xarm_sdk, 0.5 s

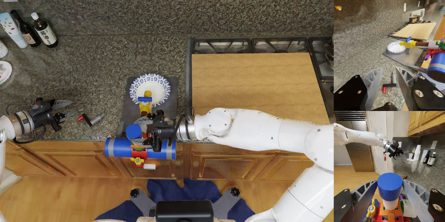R 352 163 235, 6 97 -25, 100 -6 0, 52. L 491 420 192, 61 -62 -49, -77 -60 -19, 33. Camera -12 0 1031, 49 6 -87, 0 -100 -7
right.set_servo_cartesian([351.7, 163.3, 235.2, -179.5, -75.7, 85.8])
right.set_gripper_position(521)
left.set_servo_cartesian([491.2, 419.5, 191.6, -158.5, -58.3, -70.6])
left.set_gripper_position(325)

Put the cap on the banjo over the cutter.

right.set_servo_cartesian([353.1, 159.7, 232.9, -178.0, -75.1, 84.2])
right.set_gripper_position(121)
left.set_servo_cartesian([491.2, 419.4, 191.6, -158.6, -58.2, -70.5])
left.set_gripper_position(327)
